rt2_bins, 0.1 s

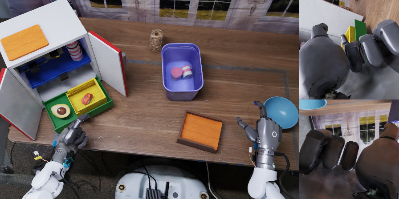R 475 -276 167, 75 31 -58, -61 67 -43, 76, tips -67 -120 237, -65 -209 236, -22 -139 132, -6 -145 127, 10 -152 120. L 399 353 154, 73 -64 24, 43 15 -89, 35, tips -54 146 223, -54 193 223, -24 151 121, -4 154 117, 18 153 117. Camera 25 59 1118, 44 5 -90, 11 -99 0

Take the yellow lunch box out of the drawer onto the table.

0 128 128 128 128 128 128 47 128 128 128 128 128 128 128 128 128 128 128 128 128 128 128 129 128 127 142 127 123 162 128 128 128 128 128 128 128 128 128 128 128 128 128 128 128
